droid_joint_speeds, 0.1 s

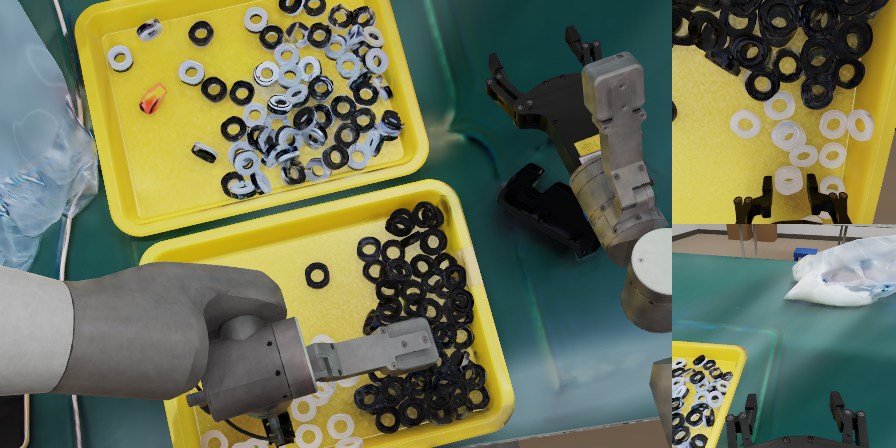R joints -19 11 2 -119 10 25 4, 465 -245 141, 95 11 -28, 12 -99 3, 70. L joints -100 19 130 -121 -107 51 21, 220 67 24, -1 0 -100, -100 -6 1, 33. Camera 122 27 1098, 23 -5 -97, -22 -97 0

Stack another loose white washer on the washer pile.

[0.00, 0.00, 0.00, 0.00, 0.00, 0.00, 0.00, 0.00, -0.16, -0.25, -0.10, 0.10, -0.37, -0.01, 0.01, 0.54]
